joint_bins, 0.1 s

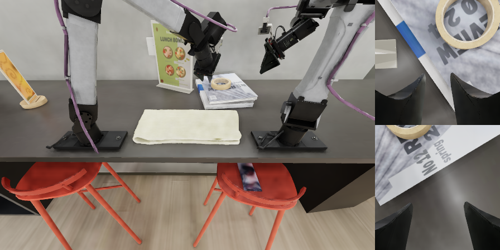R joints -17 95 76 -63 -43 -81, 330 -331 138, 31 62 -72, 91 -41 3, 70. L joints -61 112 83 -19 -25 -22, 293 -79 101, 67 -32 -68, -46 -88 -4, 33. Camera -328 2 343, 77 1 -64, 1 -100 0

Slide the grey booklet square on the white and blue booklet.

129 135 134 123 130 120 206 128 121 122 126 127 126 97
